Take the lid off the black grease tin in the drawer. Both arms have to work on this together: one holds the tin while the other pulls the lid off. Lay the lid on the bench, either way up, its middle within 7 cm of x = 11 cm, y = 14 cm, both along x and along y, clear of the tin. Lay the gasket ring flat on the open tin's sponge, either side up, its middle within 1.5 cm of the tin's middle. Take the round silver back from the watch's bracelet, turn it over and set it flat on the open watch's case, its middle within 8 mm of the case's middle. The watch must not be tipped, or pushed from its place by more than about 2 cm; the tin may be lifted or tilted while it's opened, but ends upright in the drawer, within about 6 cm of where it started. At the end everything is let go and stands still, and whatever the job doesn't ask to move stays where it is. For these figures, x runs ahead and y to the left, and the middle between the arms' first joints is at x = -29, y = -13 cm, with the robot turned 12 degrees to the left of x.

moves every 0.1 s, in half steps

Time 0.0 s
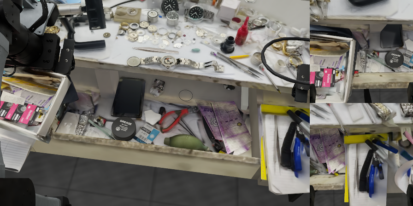C556 R583627334505589545599502485098 L445626354505589546599501487098

L520508513500506500500
L541516526500510500500
L573530547498534502481
L589540562496552503481
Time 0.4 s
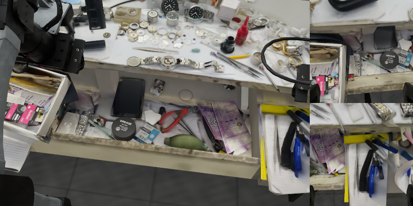C556 R583627334505589545599502485098 L453629357510589544597501477085

L592540566498568502472
L591532562500576502481
L588518554504584499476
L588508552506588499485
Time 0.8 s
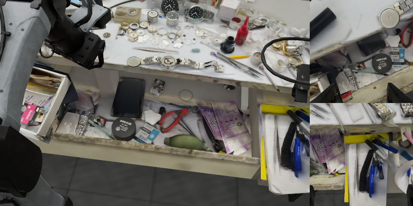C556 R583627334505589545599502485098 L466636367522591534583501444051

L585510547506590497492
L584518541502592498500
L578528531498588498500
L573532526496582499500
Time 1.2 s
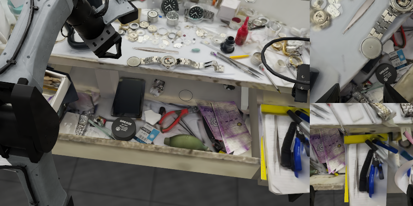C556 R583627334505589545599502485098 L477640377534591524553503415047

L557534515496564499500
L542532507496548499500
L523520494495530497500
L515506491495518497500
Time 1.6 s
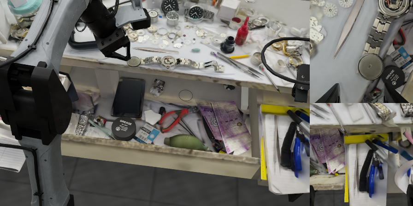C556 R583627334505589545599502485098 L482645381537592516533503406047

L512498488495512495500
L510498488495508495500
L510500488493506495500
L510502488493504495500
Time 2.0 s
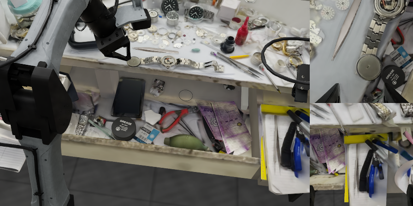C556 R583627334505589545599502485098 L482645380538591515530502405047

L509502490493504497500
L507502493
L504500497
hold
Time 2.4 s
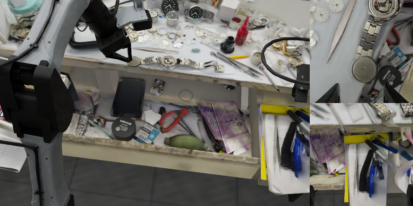C556 R583627334505589545599502485098 L483645379539591512529500404047

hold
hold
hold
L513512504502498500505
L524524508502498500505
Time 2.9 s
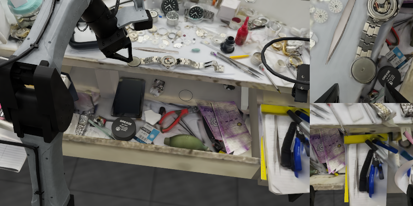C556 R583627334505589545599502485098 L484646379540591511528499404050

L521524507
L518524509
L510524512504494499500
L506520511504494499500
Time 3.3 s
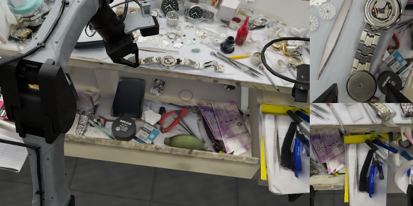C556 R583627334505589545599502485098 L487650380540591510527498404051

L504518510504496499500
L501512508506496499500
L499510504506496499500
L498504502506496499500
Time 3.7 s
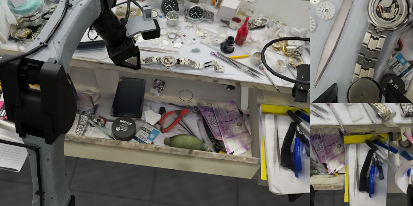C556 R583627334505589545599502485098 L488653380540591511528499404051

L496500501504496501500
L496500501
L496500499
L496500499502496502479
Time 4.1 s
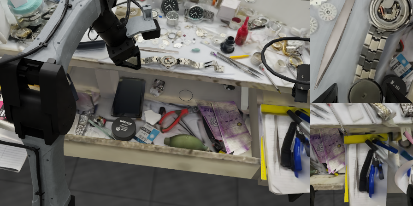C556 R583627334505589545599502485098 L488653381541591512528500404047

L496500499502496502479
L495500497500496502488
L493500495498498502495
L495500495498498502495
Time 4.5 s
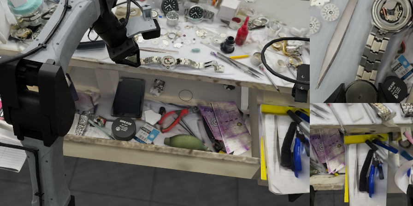C556 R583627334505589545599502485098 L488653381541590513529501404035

L495500495498500502495
L495496497498500502505
L496492499
L496488499
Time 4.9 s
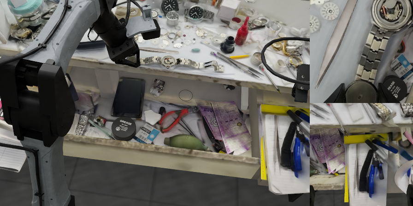C556 R583627334505589545599502485098 L488653381541590513529501404035

L496484501
L501478504
L504474510
L504482512
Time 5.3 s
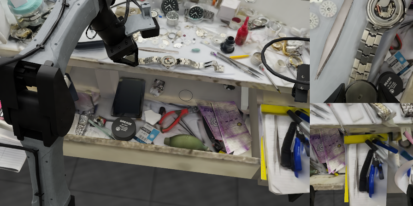C556 R583627334505589545599502485098 L487650380539591512530500405035

L504492512
L504502510
L504502512
L506502513
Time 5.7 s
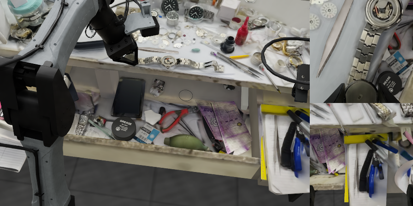C556 R583627334505589545599502485098 L487649379539591512530500405035

L506502513
L504502512
L503502508
L503500506
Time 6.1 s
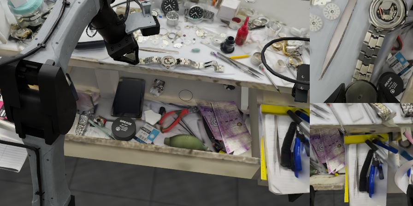C556 R583627334505589545599502485098 L487650380539591512530500405035

L505498503
L504496501
L504498501
hold
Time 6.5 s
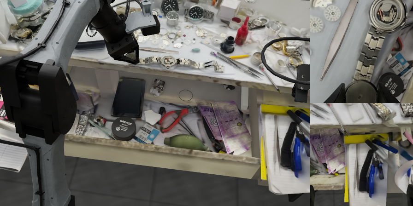C556 R583627334505589545599502485098 L488650381540591512530500404035

hold
hold
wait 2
L501486494499496492500
L502472488497494484500
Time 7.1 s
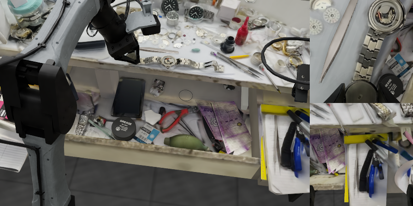C556 R583627334505589545599502485098 L488649380541590511529499404035

R475496506502498502500 L506458475492486465500
R451490510505496503500 L502446465488478451500
R406480520518482513493 L503436455483470438500
R379468526532472523493 L508426452484466430500
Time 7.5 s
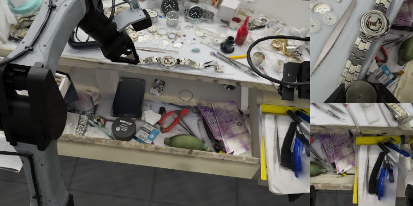C556 R576628336501589546599504490095 L488647377555583510536487408035

R372460525544464533487 L516424453482464426500
R375450529554458542491 L519426458479462424500
R386450533556452545486 L518426462475460425500
R387448537558448545490 L516428465473460425500
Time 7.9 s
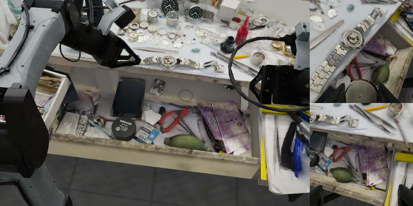C556 R557625339474574562596523514077 L489639369580558516546459421035

R387444537561444547486 L513424467469462426500
R386440535563440546491 L511420468468462428500
R390432531566440546489 L510420472466468431500
R391428526568440545493 L508422472464472433500
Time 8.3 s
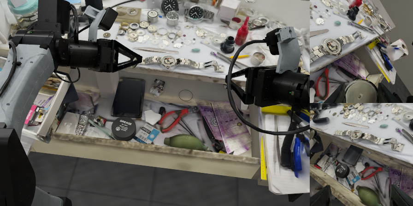C556 R542624344443549566582536544061 L491632362591534524542431441035

R394424522568440545492 L504424477465476437500
R399420517570442545500 L500426478464480441500
R409418511568444541500 L501424480466486443500
R416420508565448540500 L498424478468490444500
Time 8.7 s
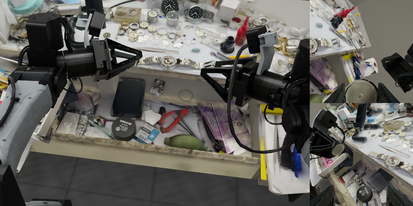C556 R527621348420518557559537571055 L492626358595513529524411462035

R424424507561452534500 L498426476471494446500
R429430502556456533500 L500422474473496446500
R433432497554460532500 L501420471477498447500
R434436493554462532500 L505418467481500446500
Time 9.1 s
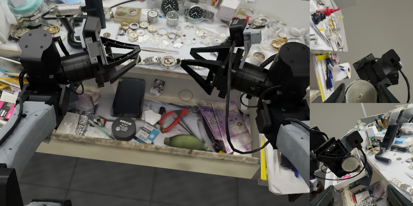C556 R516617352409494540537530588055 L493620355596496529502402481035

R433440489552464530500 L511424470488500453500
R433444487550466530500 L516434475491498461500
R440448484542474523500 L510452486495494472500
R447446485538482520500 L499468494499492482500
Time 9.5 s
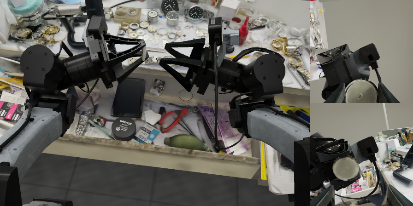C556 R504617353405478522518519596055 L496613352595484526487402487035

R471446483531490515500 L492480501500490488500
R486454490522498510500 L492486501500490490500
R500468500512502508500 L492490501503490491500
R501476504507502507500 L492490501503490491500
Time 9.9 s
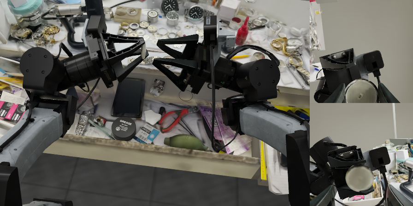C556 R502613351405473516514510599055 L496612352594482528485402488035

R499478506505502505500 L494490499503492493500
R499480508503504506500 L496488499503494495500
R500486510 L499490496
R499494508
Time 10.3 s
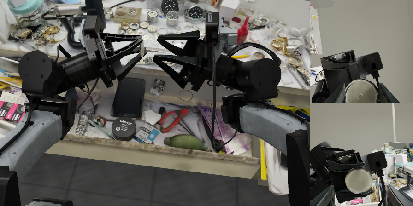C556 R502610351406471516515508599055 L495610352593479531483403486035

R499498504
L500506502
L500504500
L500504500
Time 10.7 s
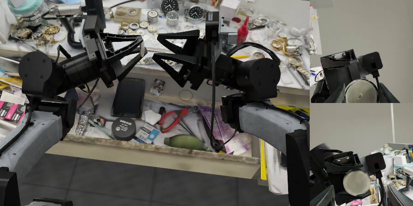C556 R502610352406470517515508598055 L495610352593479531482403486035

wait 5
R488500498
R479498495
R477496494
R481494497
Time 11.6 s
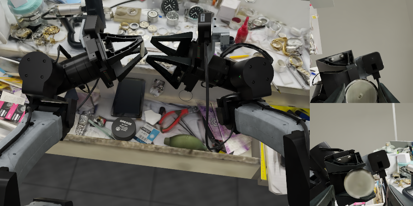C556 R498611351406471516513511598055 L495610352593479530482403486035

R486492500
R488490500
R488490500506502499500
R486492500
